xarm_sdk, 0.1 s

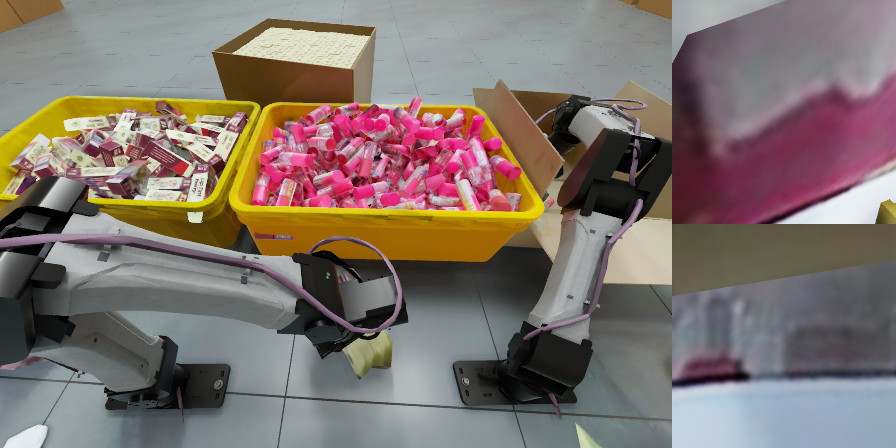R 521 -540 54, 35 -6 -93, -15 -99 0, 79. L 87 -6 51, 25 -15 -96, 46 -85 25, 57. Camera -87 13 566, 64 -1 -77, -1 -100 0
right.set_servo_cartesian([520.6, -539.9, 54.0, 179.8, -20.9, -8.4])
right.set_gripper_position(711)
left.set_servo_cartesian([87.1, -5.6, 50.5, 165.1, -8.5, 30.3])
left.set_gripper_position(510)

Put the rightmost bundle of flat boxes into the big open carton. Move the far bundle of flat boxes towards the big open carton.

right.set_servo_cartesian([530.2, -537.2, 52.9, 180.1, -22.4, -6.1])
right.set_gripper_position(342)
left.set_servo_cartesian([85.1, -15.4, 48.5, 162.7, -7.6, 29.8])
left.set_gripper_position(193)
